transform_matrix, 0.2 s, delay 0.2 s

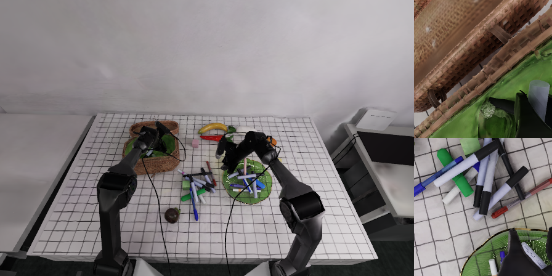R 374 -84 169, 7 40 -91, 97 -24 -3, 29. L 530 253 86, 42 10 -90, -50 -80 -32, 15. Camera -65 10 894, 63 -2 -78, 1 -100 3
right matrix: 0.229 0.971 0.071 0.374 0.883 -0.238 0.403 -0.084 0.409 -0.030 -0.912 0.169; gripper: 0.029
left matrix: 0.757 -0.505 0.416 0.530 -0.589 -0.802 0.099 0.253 0.283 -0.320 -0.904 0.086; gripper: 0.015

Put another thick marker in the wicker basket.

right matrix: 0.006 0.992 0.127 0.373 0.988 -0.026 0.153 -0.148 0.155 0.125 -0.980 0.154; gripper: 0.030
left matrix: 0.754 -0.496 0.431 0.531 -0.596 -0.792 0.131 0.255 0.277 -0.355 -0.893 0.064; gripper: 0.000
